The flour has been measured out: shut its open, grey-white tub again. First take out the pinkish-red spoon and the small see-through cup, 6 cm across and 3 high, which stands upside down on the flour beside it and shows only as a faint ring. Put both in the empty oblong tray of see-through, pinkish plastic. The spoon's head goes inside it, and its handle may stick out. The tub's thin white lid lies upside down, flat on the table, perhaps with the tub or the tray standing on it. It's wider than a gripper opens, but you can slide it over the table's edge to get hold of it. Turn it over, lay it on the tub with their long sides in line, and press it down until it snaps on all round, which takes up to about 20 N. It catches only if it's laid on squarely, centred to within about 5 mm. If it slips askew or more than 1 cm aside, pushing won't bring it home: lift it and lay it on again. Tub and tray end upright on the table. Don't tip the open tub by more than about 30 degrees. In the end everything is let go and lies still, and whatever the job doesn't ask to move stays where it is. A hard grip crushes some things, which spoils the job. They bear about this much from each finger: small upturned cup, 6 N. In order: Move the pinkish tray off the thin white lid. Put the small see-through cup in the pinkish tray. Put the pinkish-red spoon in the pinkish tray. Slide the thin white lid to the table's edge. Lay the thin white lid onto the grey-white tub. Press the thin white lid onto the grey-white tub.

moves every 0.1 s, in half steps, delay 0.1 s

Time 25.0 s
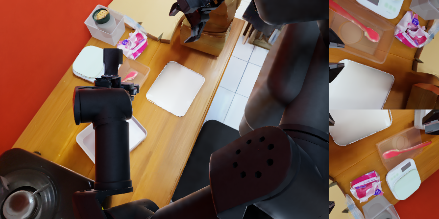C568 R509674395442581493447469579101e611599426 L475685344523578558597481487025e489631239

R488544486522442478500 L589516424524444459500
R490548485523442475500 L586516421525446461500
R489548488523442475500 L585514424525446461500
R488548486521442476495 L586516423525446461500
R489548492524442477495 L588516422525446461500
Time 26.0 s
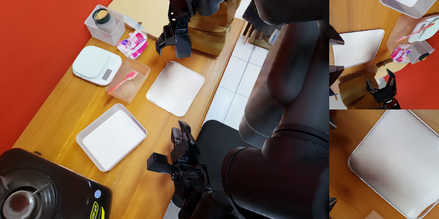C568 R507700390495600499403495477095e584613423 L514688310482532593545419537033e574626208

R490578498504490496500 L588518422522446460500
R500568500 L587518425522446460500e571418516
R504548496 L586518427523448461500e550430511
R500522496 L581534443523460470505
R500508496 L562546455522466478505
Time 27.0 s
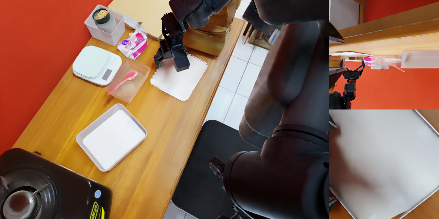C568 R506714390499600503405500468095e576618419 L541708286438506578496400505038e590621220

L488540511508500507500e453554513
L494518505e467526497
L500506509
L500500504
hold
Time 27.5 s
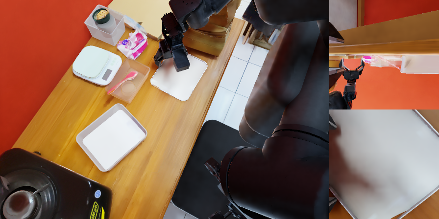C568 R506714390499600503405500468094e576619419 L540715288438500578500400500038e583632224

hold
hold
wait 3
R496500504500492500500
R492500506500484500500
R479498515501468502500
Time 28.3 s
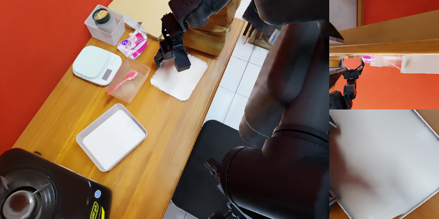C568 R506715390500600502407500464094e575618419 L539715288438500578500400500038e583632224

R467498519501452502500
R460496527503444501500
R457494531503440501500
R461494529503448501500
R463492525503456501500
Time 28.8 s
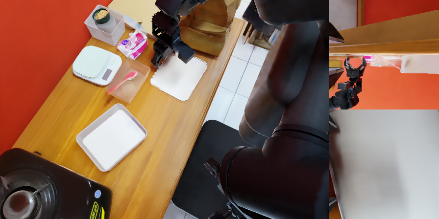C568 R499715394498600501433500425094e566614418 L539715288438500578500400500038e583632224

R472494516501470502500
R479494513501484502500
R492496506502492499500
R495498503
hold
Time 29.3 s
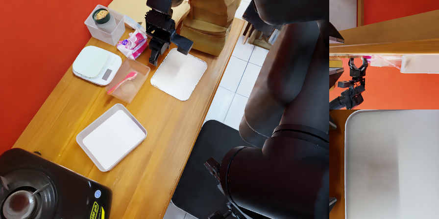C568 R495715396498600502450500413094e559611417 L539715288438500578500400500038e583632224

hold
hold
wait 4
R500504500
R500508500
R500520500
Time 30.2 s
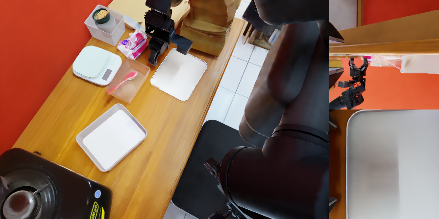C568 R495715397498600502450501414094e558611416 L539715288438500578500400500038e583632224

R500528500
R502526499
R502522499
R502516499
R504510498
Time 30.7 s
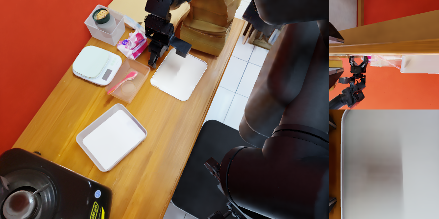C568 R494720397498600502450501414095e557613414 L539715288438500578500400500038e583632224

R503506496
R503506496
R503506496
R503504496
R504504498
R504504498
R504504498
R504504498
R504504498
R504504498
R504504498
R504504498
R504504498
R504502498
R504498496
R509498495
R510498497
R522500495500510500500
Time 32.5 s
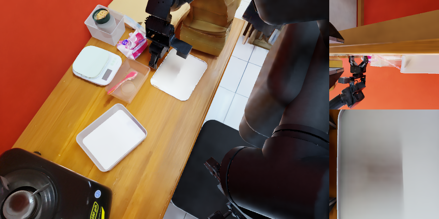C568 R495720396498600502450501413095e559614415 L539715288438500578500400500038e583632224

R535500489498516501500
R554502484498524501500
R562500480500528500500
R566502476499530498500
R562502473497530499500
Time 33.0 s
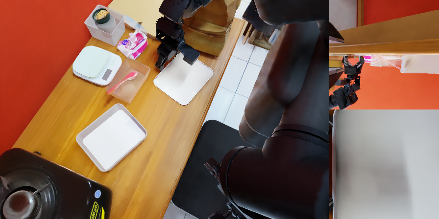C568 R505720393497600503435500424095e569615419 L539715288438500578500400500038e583632224

R562502468497530499500
R562502467499530498500
R559502461497530499500
R555502459497530499500
R553502458498530496500
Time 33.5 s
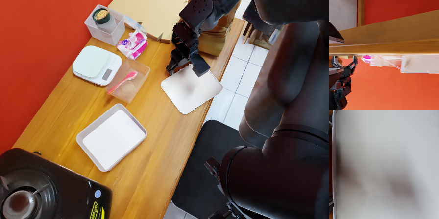C568 R518720385497600503416499445095e581618420 L539715288438500578500400500038e583632224

R550502457499528498500
R537502466497520499500
R528502475497512499500
R513500491499506498500
R509500495
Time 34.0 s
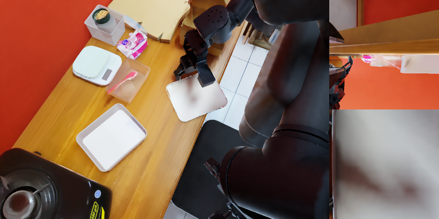C568 R526720377498600503408499462095e587621418 L539715288438500578500400500038e583632224

hold
hold
hold
R513500491500510500500
R523500479500520500500
R535502462500528500500
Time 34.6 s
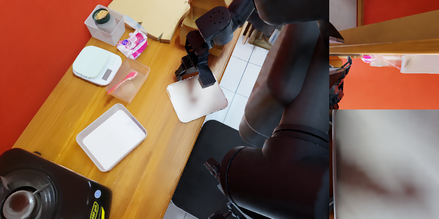C568 R528720376499600503406500467095e588622418 L539715288438500578500400500038e582632224

R537500454500532500500 Le484502481
R532502452497524499500 Le478502478
R523502461497518499500 L504500504
R510488488497510499500 L503500510499502498500
R504478503 L505500513499504498500
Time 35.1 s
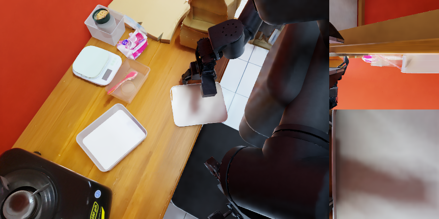C568 R535720368500600503401500488095e591627414 L539715289439500579500400500038e580633222

R489438523501520502500 L514498531500510500500
R485402523501538502500 L520500548500516500500e471514488
R476388519496550509500 L519498560500520500500e465518489
R473390518492556515500 L524498564501522502500
R476408519485556523500 L523498563503520501500
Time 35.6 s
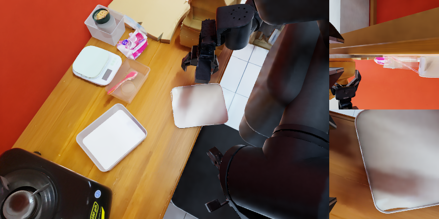C568 R532698374497600501403496523095e596624416 L544715301451500587501400501038e577635222

R475424522480556532500 L524500560502520499500
R480432528481558534500 L522500552500518500500
R484434526480558535500 L517498543500514500500
R486436525480558535500e597542431 L510498529500510500500
R488438526479558533500 L507498519502506499500e473510491
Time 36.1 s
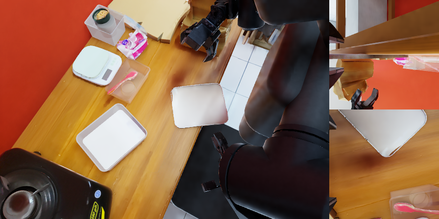C568 R524680380466594495427477565095e609626411 L549715313463500593501400500038e574638224

R488442522476560532500 L504498507e476506488
R486438525477560534500 L506500499
R479440529476558537500e531566361 L504502494
R477444534476560537500e507566349 L501502493
R472454539476560537506 L501502493
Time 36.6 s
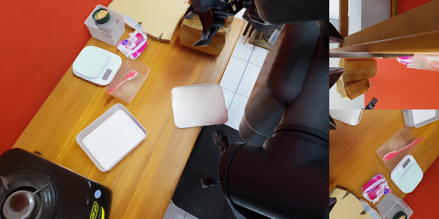C568 R519663387437578504477477595095e621641384 L549714315465499594500400499038e571640223

R464456545478560536506 L501502493
R467464546480554532509 L503500496e483502488
R465468542481546530506 Le483502488
R477480530486532521505
R484486517491522513500
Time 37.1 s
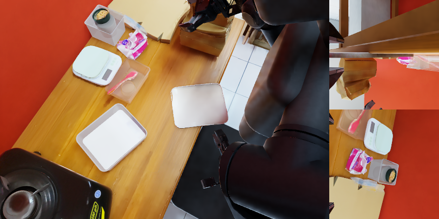C568 R511654398424560524526493596104e611651352 L550714315465499594500400499038e569640222

R493494508496510506500
R498496505
hold
hold
hold
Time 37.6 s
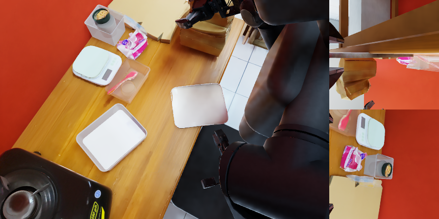C568 R510653400423558528532497595106e608651347 L550715315465500594500400500038e569640222

hold
L496500506
L495500512
L491500527500500500491
L489498541500500500491
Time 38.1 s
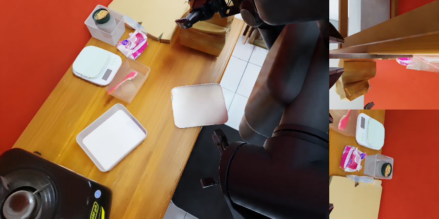C568 R510653400423558528532497595106e608651347 L549715316465500594500400500038e568640223

L489496544500500500488
L488496542502500499492
L491496531502500499493
L495498521e486510507
L500500509500500500476e487506500
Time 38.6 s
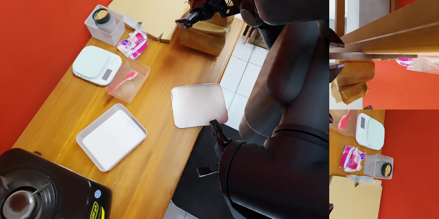C568 R510653400423558528532497595106e608651347 L546715325464501593499400500023e567643227

L502500504501502502477
L503500501500502500487
hold
hold
hold
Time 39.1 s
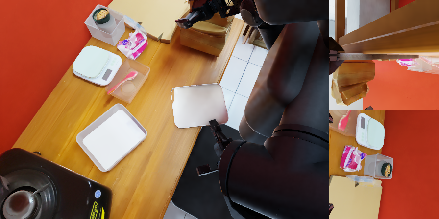C568 R510653400423558528532497595106e608651347 L546715325465501594500400501003e566642225

L501480502
L500460500
L497428495496500511497
L493406490493500521497
L478394484486502543497
L465398480478506563497
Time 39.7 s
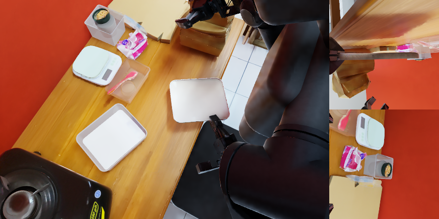C568 R510653400423558528532497595106e608651347 L543700325466501594513401506003e566637216

L451404473475504571497
L443410471474502573497e484458446
L431420465473500574497e481458449
L417432459472496573497
L402446453470494573497
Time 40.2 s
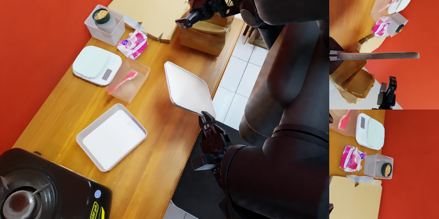C568 R510653400423558528532497595106e608651347 L529677319468503595571434526003e561627202

L394454450469492572497
L386466448467492573497
L386476448467492573497
L384488447465494573497e473482482
L384496447465496572497e475490490
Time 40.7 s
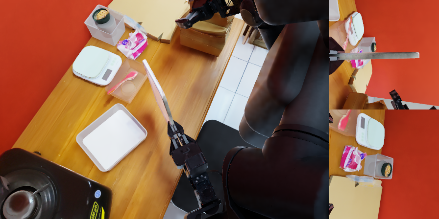C568 R510653400423558528532497595106e608651347 L502669307459506591591502541003e550620193

L383508445463498573497
L384516447461498574497
L392524454461498574497
L403532459462500571497
L418542465462502571497
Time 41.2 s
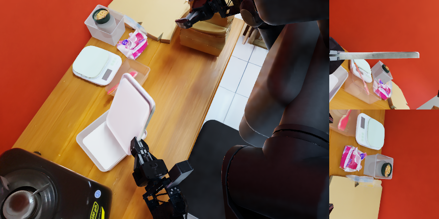C568 R510653400423558528532497595106e608651347 L476673294455508589567569528003e543621193

L427550470462502571497
L438554475463502568497
L444556479464502565497
L462544488477502543497
L477534494488500524497
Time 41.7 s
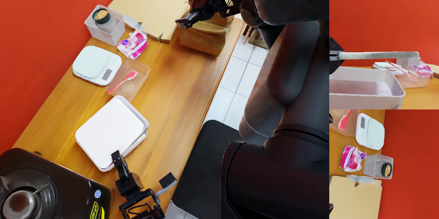C568 R510653400423558528532497595106e608651347 L460688287452509587511599495003e537627197

L489522496495500512497
L496514500
L498506501
hold
hold
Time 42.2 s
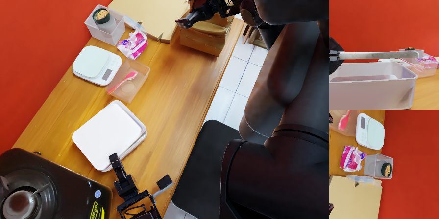C568 R510653400423557528532497595106e608651347 L459691287451509587506600493003e535630200

hold
L500504500
L500508500
L503516501
L503522501
L500518500499502498497
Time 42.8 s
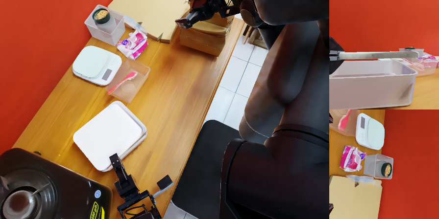C568 R510653400423557528532497595106e608651347 L459694287451509587506600493003e535631201

L498512501
L497502499500500500514
L500498500500500500505
L500494500500500500507
L502494499
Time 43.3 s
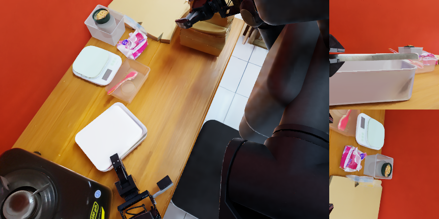C568 R510653400423557528532497595106e608651347 L459695287452509587506600493009e534632202

hold
hold
L501502493
L502502490
L507502483
L512504478
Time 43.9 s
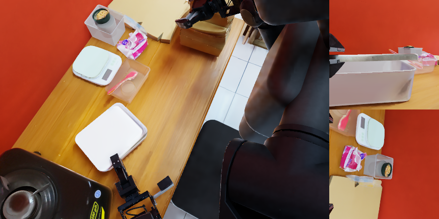C568 R510653400423557528532497595106e608651347 L460694286452509587506600493012e535631201

L514506475
L515508472
L513508473
L512508478
L508504485
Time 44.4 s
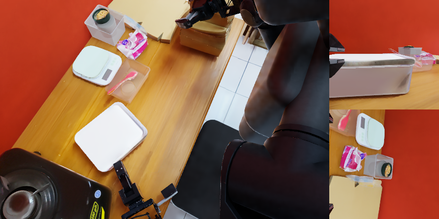C568 R510653400423557528532497595106e608651347 L463695281452509587506600493012e536629199

L506504490
L504502494
L503502496
hold
hold
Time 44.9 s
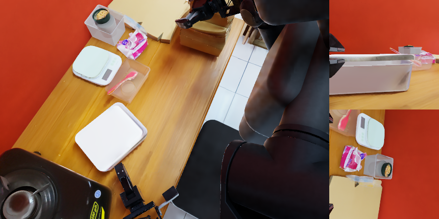C568 R510653400423557528532497595106e608651347 L463695280452509587506600493012e536627197

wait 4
L500478500500500500495
L500454500500500500495
L493456526481500489490
L486472552461500480494
L480478575452502475500
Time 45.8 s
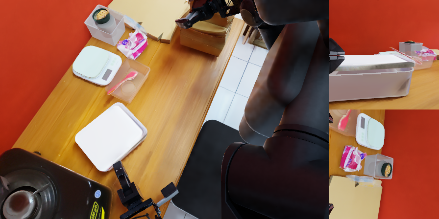C568 R510653400423557528532497595106e608651347 L462691282453522585513597482000e536624195

L476490586444502473500
L472490595444502473500
L470490600446502473500
L468496588470502484500
L468502574491502496500
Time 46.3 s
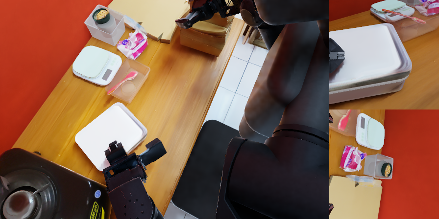C568 R510653400423557528532497595106e608651347 L456692303467573560536569437000e525629201

L481524534
L491524518
L498520505
L500514504
L499512503
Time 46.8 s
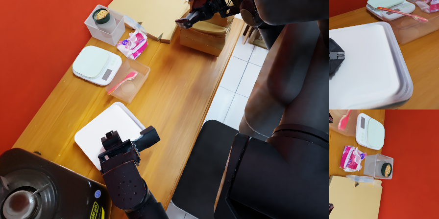C568 R510653400423557528532497595106e608651347 L454697307467574558536567435000e521635208

L501512502
L499506503
L501506502
L503506501
L502506499
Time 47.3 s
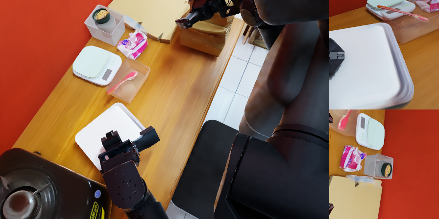C568 R510653400423557528532497595106e608651347 L454698307467574559536567435000e521635208

L502506499
L502506499
L502506499
L502506499
L502506499
L502506499
L502506499
L504506498
L504506498
L502506499
L502506499
L502488499
L504470498
L512438483500500500514
L520420465500500500513
L536420435500500500539
L552428411500500500532
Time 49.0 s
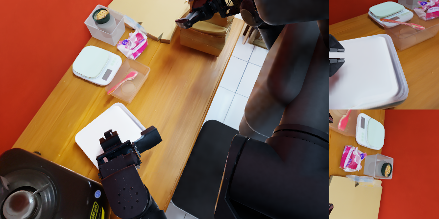C568 R510653400423557528532497595106e608651347 L457686302467574559536567435015e523628201

L553442410497500499540
L549452419497500499527
L535468444499500498523
L523482461499500498512
L512490483500500500506
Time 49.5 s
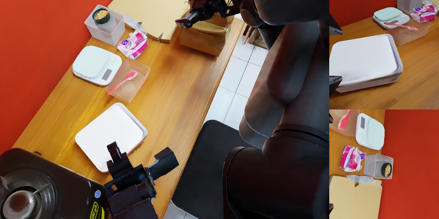C568 R510653400423557528532497595106e608651347 L467672284468574559536567435068e534610187

L504496494
hold
hold
hold
hold
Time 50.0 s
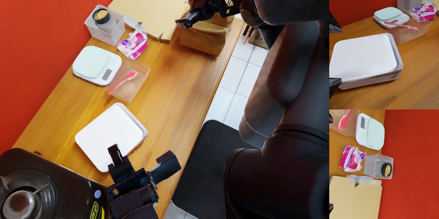C568 R510653400423557528532497595106e608651347 L467672283467574559536567435069e536608186

hold
hold
hold
hold
hold
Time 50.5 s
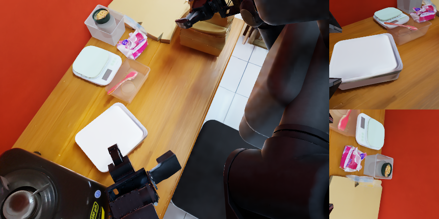C568 R510653400423557528532497595106e608651347 L467672283467574559536567435069e536608186

hold
hold
hold
hold
hold
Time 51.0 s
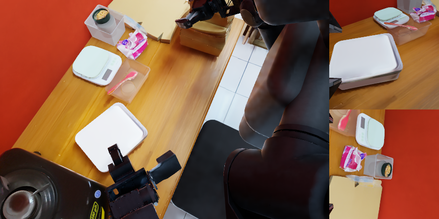C568 R510653400423557528532497595106e608651347 L467672283467574559536567435069e536608186

done
